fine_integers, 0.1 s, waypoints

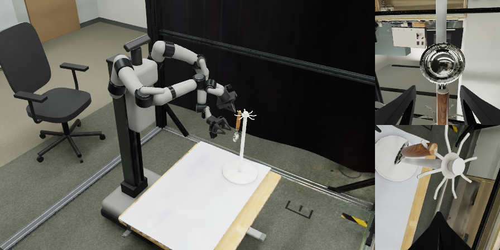R 548 89 463, 45 34 -83, 80 27 54, 0. L 476 172 257, 97 -19 -11, 20 98 1, 49. Camera 1169 -1289 1393, -45 69 -56, 83 55 0
54785,8930,46339,15934,23438,8257,0,47560,17210,25701,1752,16764,-1381,4911

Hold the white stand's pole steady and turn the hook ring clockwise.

55231,8483,46290,15986,23423,8247,0,47519,17296,24238,1688,17144,-1087,4970
